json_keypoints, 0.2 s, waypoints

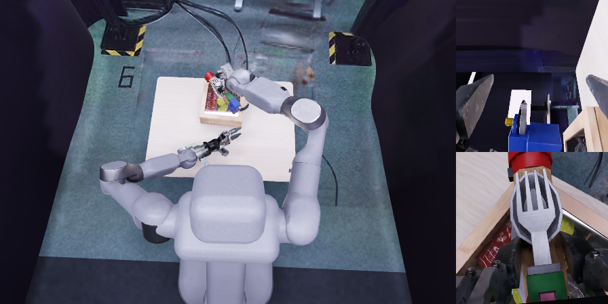R 688 66 162, 39 32 -86, 63 -78 0, 40. L 461 -44 149, 50 -86 7, 6 -4 -100, 87. Camera -40 0 1374, 30 1 -95, 4 -100 0
{"right": {"points": [640.9, 27.2, 265.7, 669.2, 88.8, 162.3, 706.8, 42.3, 162.2]}, "left": {"points": [401.2, 59.6, 141.6, 464.4, -46.3, 96.0, 458.1, -41.8, 202.8]}}

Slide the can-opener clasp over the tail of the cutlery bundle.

{"right": {"points": [646.9, 27.9, 251.6, 686.6, 75.1, 148.1, 699.6, 59.9, 148.1]}, "left": {"points": [401.6, 59.4, 141.6, 464.7, -46.4, 95.8, 458.5, -41.9, 203.1]}}
